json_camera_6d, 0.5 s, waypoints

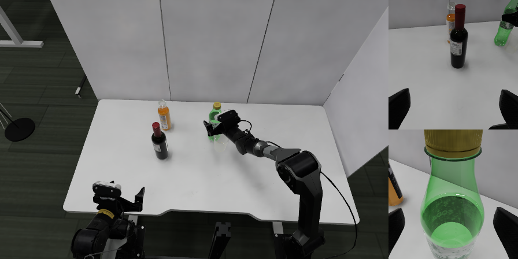R 94 -47 1083, -45 -47 76, 87 -41 27, 98. L -218 190 812, 19 -40 90, 98 16 -13, 99. Camera 1024, -1 -57 -82
{"right": {"position": [0.094, -0.047, 1.083], "rotation": [-0.185, -0.784, -0.592, 0.872, -0.408, 0.269], "gripper": 0.098}, "left": {"position": [-0.218, 0.190, 0.812], "rotation": [0.095, -0.903, -0.419, 0.978, 0.163, -0.130], "gripper": 0.099}}

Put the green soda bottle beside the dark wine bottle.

{"right": {"position": [0.094, -0.044, 1.088], "rotation": [-0.196, -0.790, -0.581, 0.869, -0.415, 0.271], "gripper": 0.099}, "left": {"position": [-0.218, 0.190, 0.812], "rotation": [0.094, -0.903, -0.419, 0.978, 0.163, -0.130], "gripper": 0.099}}
